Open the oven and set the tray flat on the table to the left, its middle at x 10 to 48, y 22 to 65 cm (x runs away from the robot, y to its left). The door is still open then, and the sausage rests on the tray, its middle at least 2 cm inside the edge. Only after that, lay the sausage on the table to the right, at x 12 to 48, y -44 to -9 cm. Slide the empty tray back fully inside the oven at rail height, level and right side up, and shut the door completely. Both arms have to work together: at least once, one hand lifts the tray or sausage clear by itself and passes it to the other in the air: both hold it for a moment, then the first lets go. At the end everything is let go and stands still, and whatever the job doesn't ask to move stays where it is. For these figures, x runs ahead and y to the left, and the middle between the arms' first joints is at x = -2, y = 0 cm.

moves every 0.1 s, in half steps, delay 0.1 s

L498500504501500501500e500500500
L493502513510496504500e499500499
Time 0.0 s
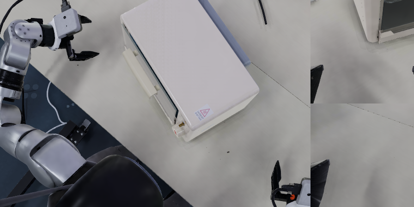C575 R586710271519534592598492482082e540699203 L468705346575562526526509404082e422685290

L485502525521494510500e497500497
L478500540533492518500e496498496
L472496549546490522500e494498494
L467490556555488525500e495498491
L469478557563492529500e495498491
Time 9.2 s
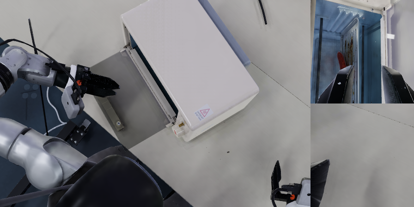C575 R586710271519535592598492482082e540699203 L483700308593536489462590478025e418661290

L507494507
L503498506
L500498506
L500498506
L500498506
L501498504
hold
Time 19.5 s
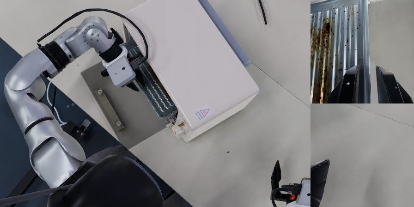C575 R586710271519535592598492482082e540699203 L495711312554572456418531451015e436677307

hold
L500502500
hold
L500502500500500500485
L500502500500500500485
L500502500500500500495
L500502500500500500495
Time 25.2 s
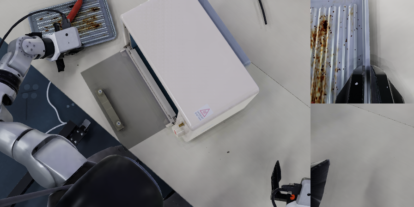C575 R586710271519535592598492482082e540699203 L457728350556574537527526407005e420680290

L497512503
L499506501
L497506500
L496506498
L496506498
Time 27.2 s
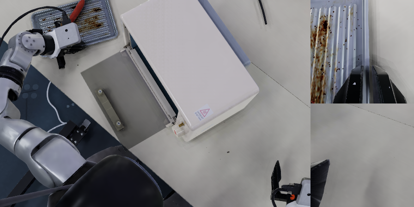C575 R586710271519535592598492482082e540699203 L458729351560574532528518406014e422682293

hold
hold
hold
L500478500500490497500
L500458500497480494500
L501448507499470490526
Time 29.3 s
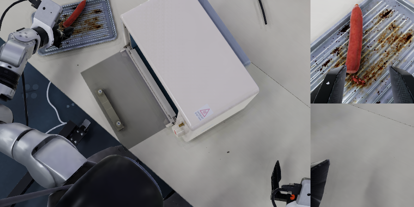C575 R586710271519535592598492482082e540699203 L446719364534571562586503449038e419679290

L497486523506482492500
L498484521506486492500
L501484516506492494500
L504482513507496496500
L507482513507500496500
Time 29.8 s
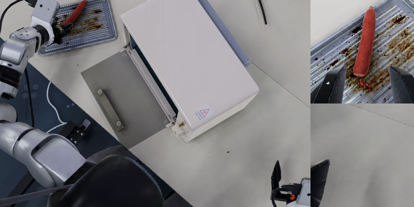C575 R586710271519535592598492482082e540699203 L444720366529570565591501459038e420681291

L508482512507500496500
L508482512507502496500
L510482510507502496500
L508484509506502497500
L506488506
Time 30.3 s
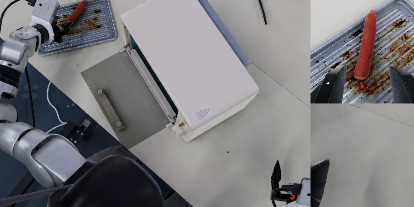C575 R586710271519535592598492482082e540699203 L444718367530569566591500459038e421681291

L503494503
L503496503
hold
hold
hold
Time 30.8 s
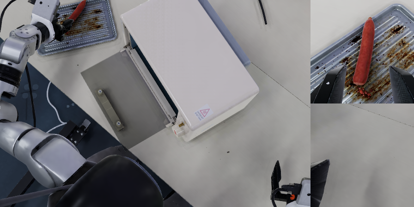C575 R586710271519535592598492482082e540699203 L445717368530568567591500458038e422681292

hold
L504528513500510500500
L509554527500520500500
L502556526500520503500
L493558513498516507500
L493558501496516507500
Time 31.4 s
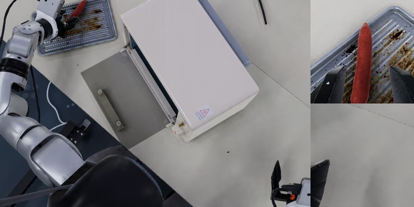C575 R586710271519535592598492482082e540699203 L448722372538566565587499450038e426683296

L496544498497512506491
L493528496497506506491
L496516493498502504495
L503510494
L504508496
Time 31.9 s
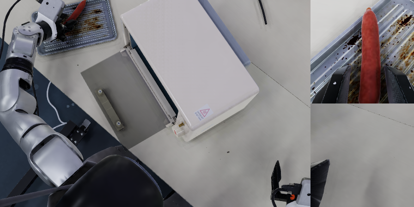C575 R586710271519535592598492482082e540699203 L447728373540567562584501445030e429685298

L503506497
L501506499497500500477
L501504499497500500477
L500504497499500501488
L500504497
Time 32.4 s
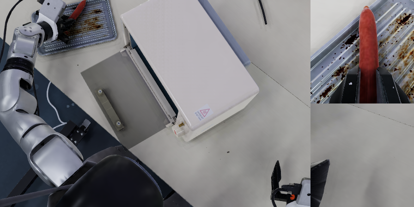C575 R586710271519535592598492482082e540699203 L447728373540567562584500445012e429685298

hold
hold
L500472492500506500504
L502444484504510502500
L506432483506512500500
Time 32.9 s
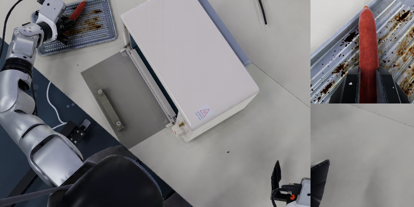C575 R586710271519535592598492482082e540699203 L445727370540570559582502443012e426683297

L525420479514520498500
L528420465517528498500
L526434470517526498500
R472496494502490490463 L535434467520528495500
R442492486505480482463 L535436456523532498500
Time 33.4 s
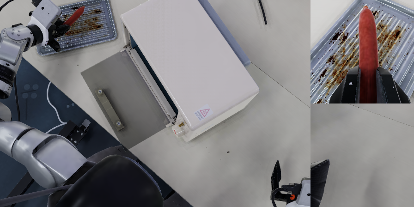C575 R585711271519535592598492483075e539699203 L448717362547568557573506432012e419677290

R444488487506480480477 L529448458520526498500
R441480493511478476495 L532454456520528498500
R432480493511476473500 L532456447521530499500
R441484493509480478500 L524466453517526500500
R441480496508480476500 L528468451520526501500
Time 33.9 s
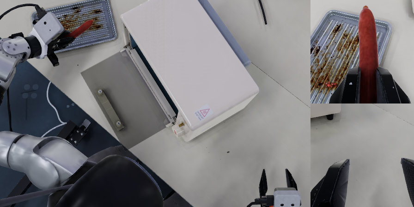C575 R570709267508528596597477499045e531701195 L454710348559563550555514418012e413674280

R434484494508476476500 L531472443521530502500
R441488493506480480500 L525478448518526502500
R438488496509478478500 L531476448520528501500
R429488495508476476500 L531480440518530502500
R438492496506480478500 L525484448517524503500
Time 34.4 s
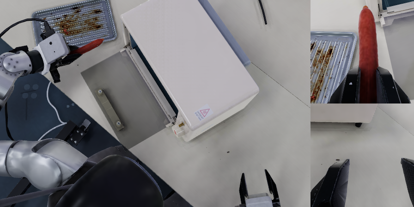C575 R558707266498524597592462511045e526701191 L460707336568558545539523411012e411674273

R432490501506478478500 L530486447517526503500
R425492502506476478500 L531490440518530502500
R435494501505478482500 L527492447516526502500
R432496504506478480500 L530496441514526503500
R423496507508476479500 L534500434515530505500
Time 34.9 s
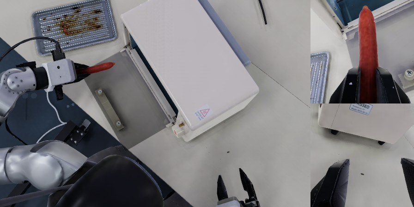C575 R543705266486521597581446523045e520701188 L466706323575556536520533408012e411674266

R433498505506480483500 L530500444514524503500
R432496510506478480500 L533500444514526503500
R425496514506476480500 L536504436514528503500
R433498511506478483500 L530504444511524503500
R432500515505478482500 L533504441511526503500
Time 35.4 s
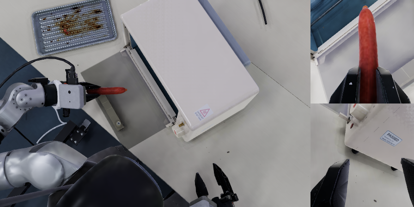C575 R529704268474520594566432533045e517701188 L474707310579555526500543410012e411674262

R425500519506476480500 L538506436513528505500
R434498518505480485500 L534504443510524502500
R433500522506478483500 L537506443510526502500
R427500528506476480500 L540508437513528502500
R436500525505478485500 L535506444510526502500
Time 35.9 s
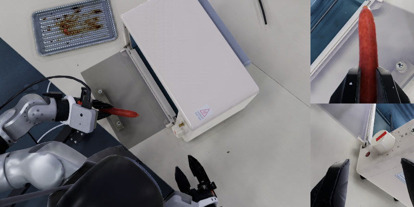C575 R514703273462521590546420539045e516704192 L482709297581556514479551417012e411674260

R436502525503478486500 L522502465506514500500
R438504528503478486500 L509498486
R438504528503478486500 L503498492
R456504517499486493500 L500498494
R463506513499488496500 L502498496
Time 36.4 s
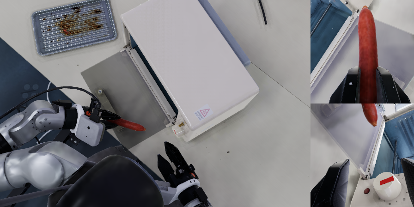C575 R504703278453524585529414541045e518708199 L484709293582557510473554420012e411675261

R466502516500488494500 L502498496
R466502516502488496500 L502498496
R469504513500490497500e488512525 L502498496e497488506
R473504509499492499500e485510522 Le498486507
R474502511500490497500
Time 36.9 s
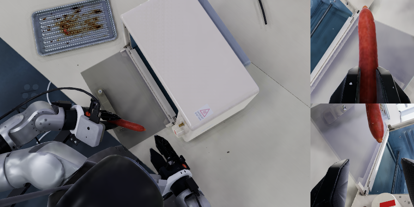C575 R500704282449527582521412542045e518710204 L484709292582556511474554420012e411674261

R474502508500490497500
R474502508501490499500
R476502506500492500500
R479500504501494501500
R483500500
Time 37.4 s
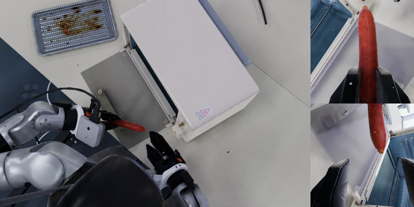C575 R497704284447529580515411542045e518712207 L485709292582556510474553420012e411673261

R487498498
R487498498
R487498498
R487498498
R490498498
R493498498
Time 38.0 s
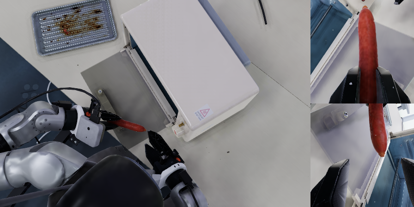C575 R496705284446528580515411542045e518712208 L485709292582556510474553420012e411673261

R494498500
hold
hold
hold
hold
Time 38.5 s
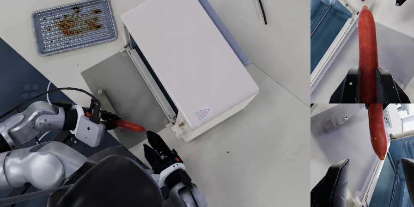C575 R496704284446528580516411542045e517712208 L485709292582556510474553420012e411673261

R484502521500500500494
R466506540499500499494
R463512546
R471518539494500497500
R485516522496500498490
R496510510499502499490
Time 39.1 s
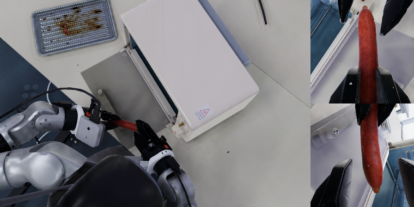C575 R489705291445527579516411542038e514713215 L485709292582556510474553420012e411673261

R501506501499502499494
hold
hold
hold
R501500501499500499478
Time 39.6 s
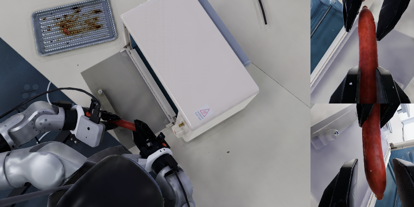C575 R489706292446528579516411542030e513714216 L485709292582556510474553420012e411673261

R501500501499500499478
R500500500500500500489
hold
hold
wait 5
L499502499500500500524
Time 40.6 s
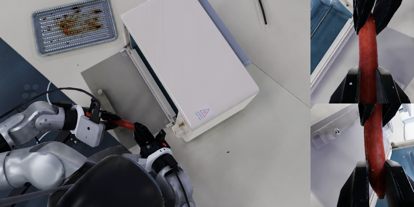C575 R489706292446528579516411543011e513714216 L485709292582556510474554420012e411673261

L499500499500500500524
L499500501500500500515
hold
hold
hold
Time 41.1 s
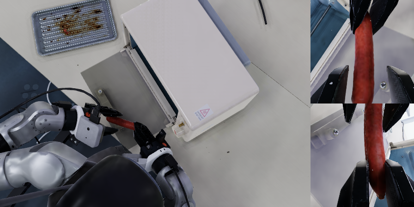C575 R489706292446528579516411542011e513713215 L484709292582556510473553419035e410672261

hold
R522500479494506506500 L478492521499492501500
R541498459488514511500 L454486538494484503500
R552492450485518514500 L442484547493478504500
R555488453487518515500 L450486561493476504500
R558490453485518517500 L460490571493476504500
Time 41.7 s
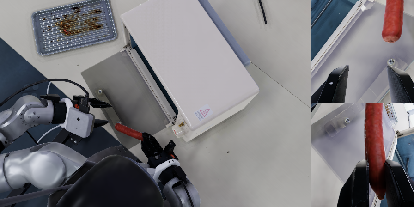C575 R495706285450531581524416548011e513712209 L477708298580558515480550416035e410670260

R559492452485518517500 L461494578491476505500
R561492453485518517500 L461498581491476505485
R562494455485518517500 L461502584491474505485
R563496456485520517500 L464504584491474505491
R566498456485520517500 L461506584491474505500
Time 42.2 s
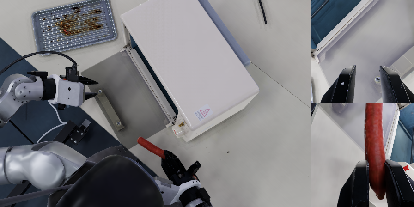C575 R508705275456535583541426553011e515709199 L470707314574562523492543410021e410669267

R569498459485520517500 L461508584491474505500
R569498459485518517500 L461510584491474505500
R573502461483520517500 L461518581491472505500
R575506462483520517500 L458522578491472505500
R575506462483522517500 L457524577491474505500
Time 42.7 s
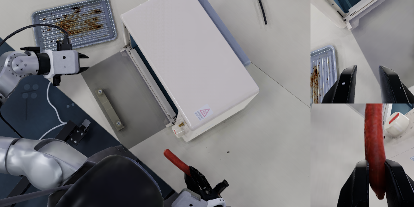C575 R523705266463541584557439555011e518705193 L463711333566568533509536407020e412670278

R577508465483522517500 L456528575490474507500
R580508468483522517500e536470480 L454532574490474507500
R579510469483522517500e540468478 L451534571490474507500
R583512471484522518500 L465522547494482506500
R587514475484524518500 L478510521497490506500
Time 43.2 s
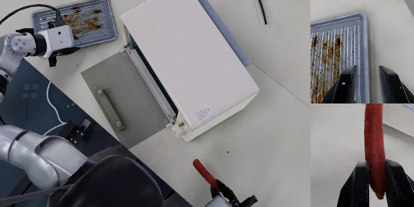C575 R537708261468548582570453554011e524700190 L456716347559572538522531407020e416672287

R583514477484522515500 L491500505
R581520478484522515500e538470497 L498494507
R585526480483524517500e541468500 L503492509
R578526484484522515500 L501492510
R572532489485522517500 L501492507
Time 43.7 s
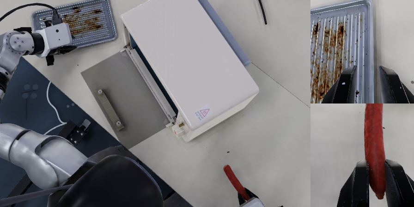C575 R554713257473555579582469549011e533696190 L454718348556573538524530408020e417673288

R572542489484524515500 L500494506
R563538487484520512500 L500496503
R548540487484518509500e524486511 L499498501
R540542490486516508500e520488509
R530536494490514507500
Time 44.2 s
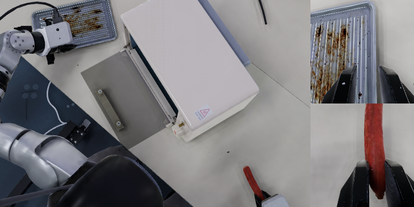C575 R565722256476561576590484541011e538695195 L454717349556573539524531408020e417673288

R523528498493512504500
R517512495496508498500
R517502495497506497500
R516494496500506497525
R516492496500504497525
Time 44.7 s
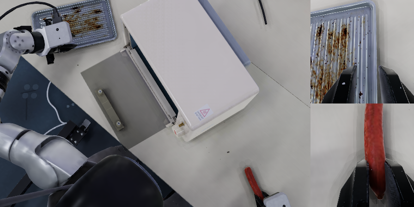C575 R566728256477563574592490537020e539695196 L454717349556573539524531408020e417672288

R517492498502504496515
R516492496500504494500
R514492498500504494500
R510494499
R507496499
